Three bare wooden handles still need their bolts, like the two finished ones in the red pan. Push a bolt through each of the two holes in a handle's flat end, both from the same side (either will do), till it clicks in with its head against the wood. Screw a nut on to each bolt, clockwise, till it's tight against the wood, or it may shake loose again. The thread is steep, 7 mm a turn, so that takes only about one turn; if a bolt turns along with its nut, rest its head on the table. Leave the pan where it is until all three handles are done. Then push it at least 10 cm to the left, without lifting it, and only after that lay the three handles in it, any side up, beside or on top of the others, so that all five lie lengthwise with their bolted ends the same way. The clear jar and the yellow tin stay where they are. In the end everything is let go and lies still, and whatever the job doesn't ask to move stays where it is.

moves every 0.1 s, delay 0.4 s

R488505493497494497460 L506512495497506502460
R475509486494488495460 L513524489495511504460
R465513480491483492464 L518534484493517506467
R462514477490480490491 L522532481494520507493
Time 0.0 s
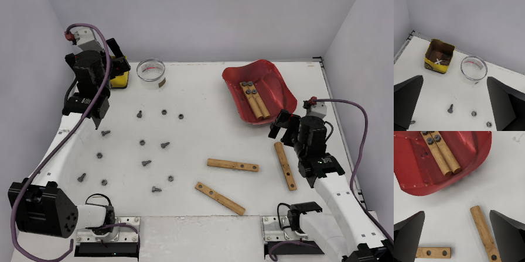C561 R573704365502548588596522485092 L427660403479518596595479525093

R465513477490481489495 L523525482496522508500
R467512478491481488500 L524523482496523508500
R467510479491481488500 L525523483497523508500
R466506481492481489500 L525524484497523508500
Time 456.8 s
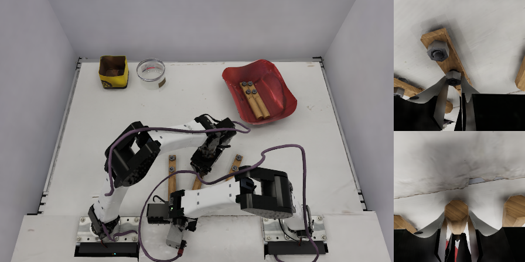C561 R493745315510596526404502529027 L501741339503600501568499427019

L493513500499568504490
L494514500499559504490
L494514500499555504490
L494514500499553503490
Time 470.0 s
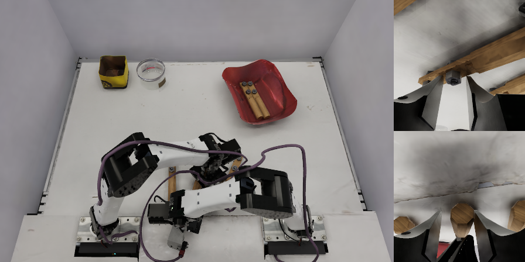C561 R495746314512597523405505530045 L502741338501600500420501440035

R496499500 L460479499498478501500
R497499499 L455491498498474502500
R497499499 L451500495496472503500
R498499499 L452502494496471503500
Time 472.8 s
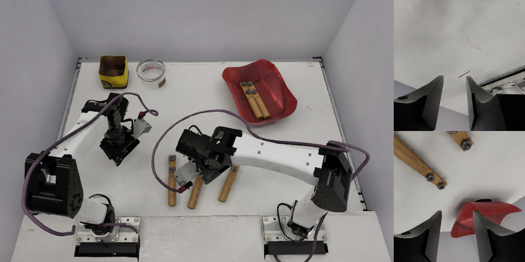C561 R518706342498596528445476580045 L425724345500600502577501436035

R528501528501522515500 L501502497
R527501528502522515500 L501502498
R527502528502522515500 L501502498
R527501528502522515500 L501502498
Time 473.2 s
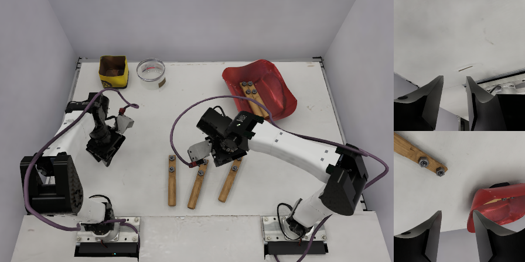C561 R531705354496596529471471591045 L418724344500600501586501449035

R526501529502522516500 L501502498
R526501529502522516500 L501502498
R525501530503522516500 L501502498
R523501531503522516500 L501502499
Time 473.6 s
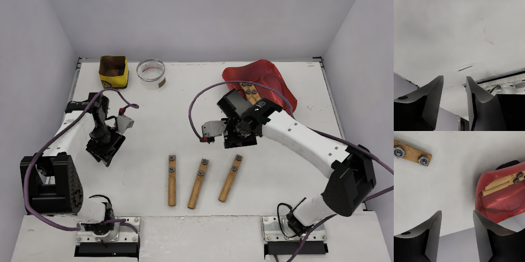C561 R541706363494595531493468595045 L418724344500600501586501449035

R521501534503522516500 L501502499
R521500537503522516500
R520498540504522516500
R520495540505522516500
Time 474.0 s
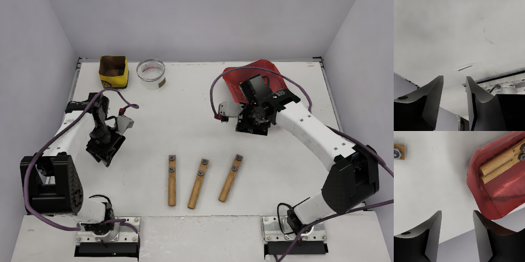C561 R552706372491593535518467593045 L418724343500600500586500449035

R520495540505522516500
R521495540505522516500
R522496540505523516500
R523496540506523516500
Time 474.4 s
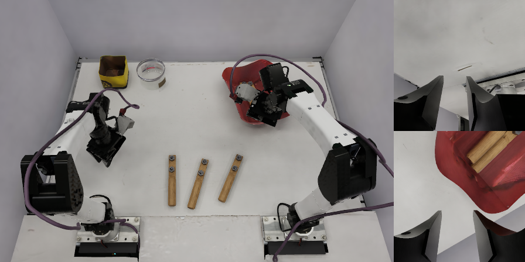C561 R563707382490592537542470586045 L418724343500600500586500449035

R522496540506523515500
R522495541506523515460
R523495542506523515460
R524497542506523516467
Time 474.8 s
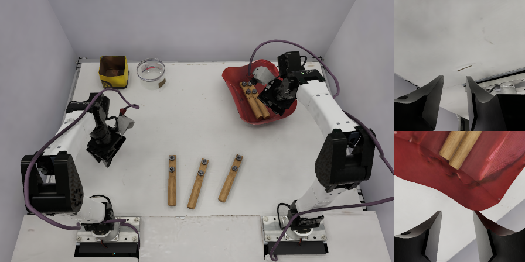C561 R573707392490591541563474573045 L418724343500600500586500449035

R525498540506523516500
R524500540506524515500
R524501540506524515500
R524503541506524515500
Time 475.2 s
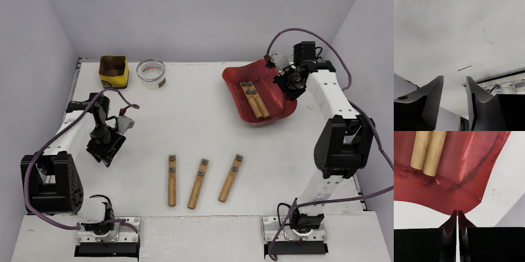C561 R583707403491589545581480556000 L418724343500600500586500449035

R525504541506524515500
R523509540506523514500
R519512537505521514500
R510508527505515511500
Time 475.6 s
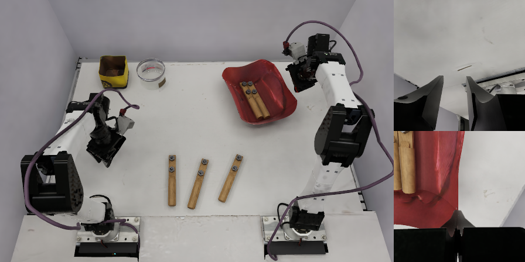C561 R593710413493587549593488535000 L418724343500600500586500449035

R501511522505510508500
R495512517505505506500
R493512518506503504500
R495512515505502503500
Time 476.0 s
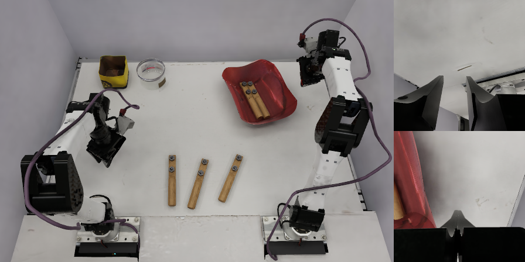C561 R601715422495586551599497515000 L418724343500600500586500449035

R494516511504501503500
R493517508503501503500
R492518507502501503500
R491516508502501503500
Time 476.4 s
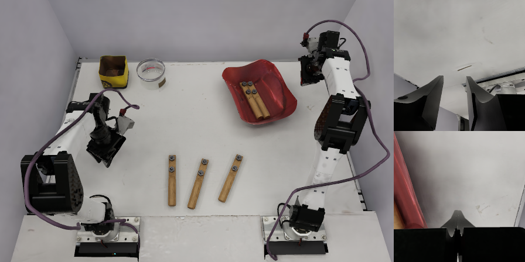C561 R602717425496585553599498511000 L418724343500600500586500449035

R490515508503501503500
R490516507502501503500
R489516506502500503500
R489512507502500503500
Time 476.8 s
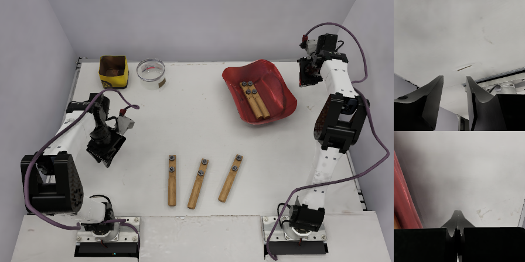C561 R602721426496584553599499510000 L418724343500600500586500449035

R490510506502500503500
R490508505502500503500
R490507504502500503500
R490507504502500503500
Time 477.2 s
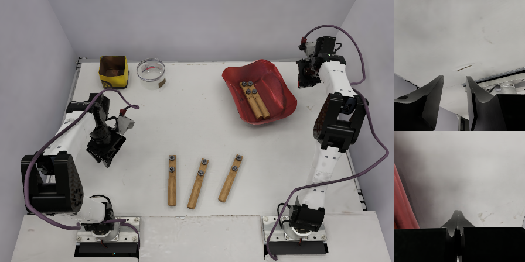C561 R602723426496584554599499510000 L418724343500600500586500449035

R490507504
R491505503
R493501504
R497500502
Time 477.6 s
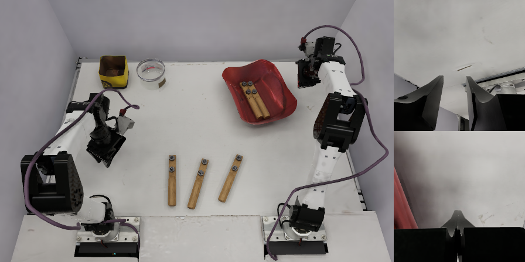C561 R601724427496584554600499510000 L418724343500600500586500449035

hold
hold
hold
hold
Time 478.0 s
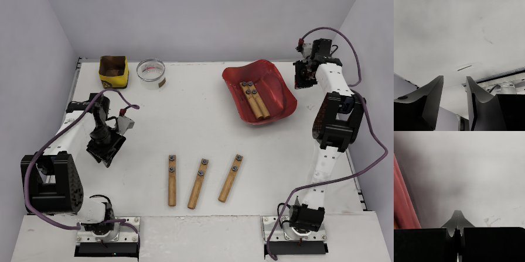C561 R599726428494583555599501510000 L418724343500600500586500449035

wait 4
R495499499
R489499499
R480499500
R472497501
R467494503
R467491504502501498500
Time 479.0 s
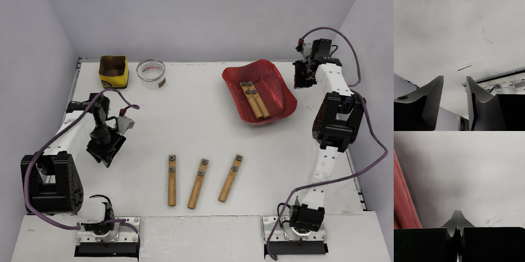C561 R598726427493583555599502510000 L418724343500600500586500449035

R465489502502502499500
R460488501
R457488500
R456488500
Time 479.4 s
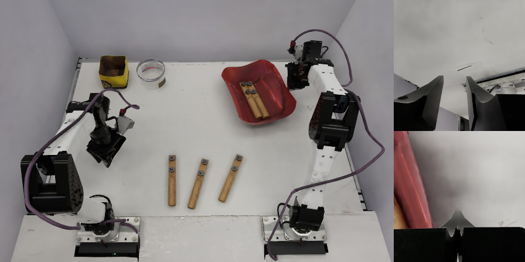C561 R591729428493584554599501511000 L418724343500600500586500449035

R457487500
R458486500
R461486501503501500500
R465486501503501500500
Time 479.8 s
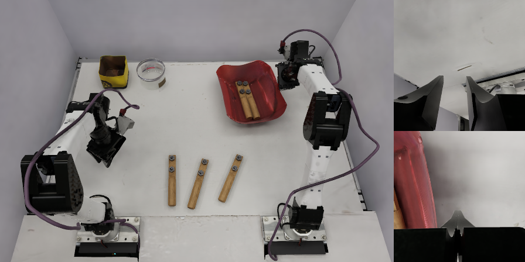C561 R581729428494585553599500511000 L418724343500600500586500449035

R470486502503501500500
R479486502503502501500
R483486503503502501500
R485486503503502501500
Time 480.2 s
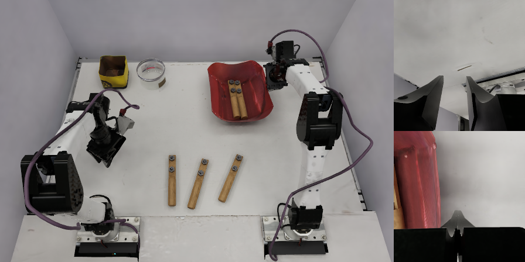C561 R570729427494585553599500511000 L418724343500600500586500449035

R484486504503501500500
R481486504503500500500
R479486504503500501500
R478486504503500501500
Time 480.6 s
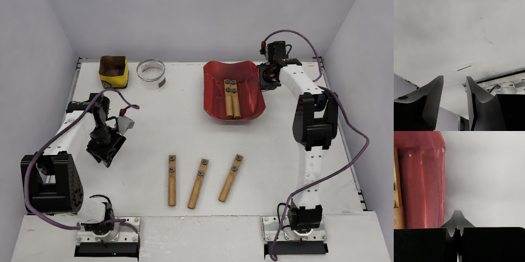C561 R566729427494585553599500510000 L418724343500600500586500449035

R481486504503500501500
R485486505503500501500
R488486505503500501500
R490486506503500501500
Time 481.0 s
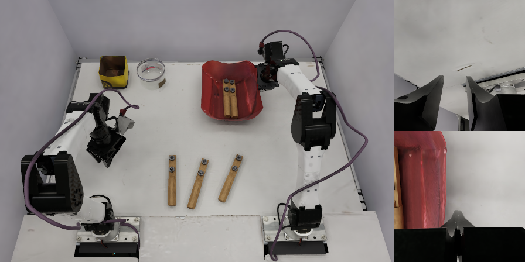C561 R563729427495585553600500510000 L418724343500600500586500449035

R490486506503500501500
R491486506503500501500
R491487506503500501500
R493490504
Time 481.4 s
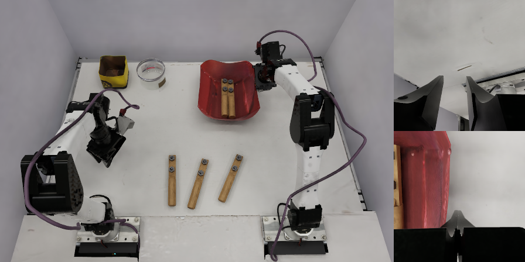C561 R562729427495585553600500510000 L418724343500600500586500449035

R496495502
R499498500
hold
hold
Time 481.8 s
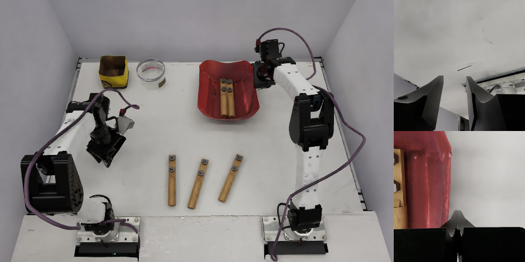C561 R560726428495584555600500509000 L419724343500600500586500449035

R506486496
R511473493
R516460488
R520449486
R517446478503502499540
R514450471503504498540
